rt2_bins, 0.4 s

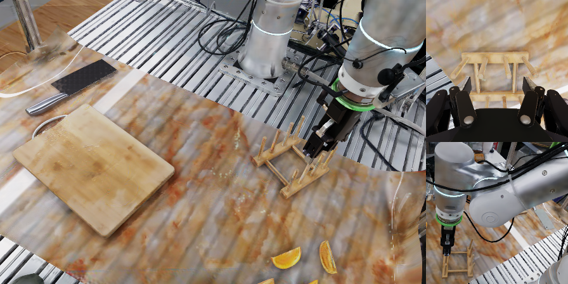R 364 279 132, 0 -1 -100, 89 -45 1, 72. Camera 941 235 771, -58 -22 -79, -47 88 10

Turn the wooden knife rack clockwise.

0 128 127 106 128 128 128 61
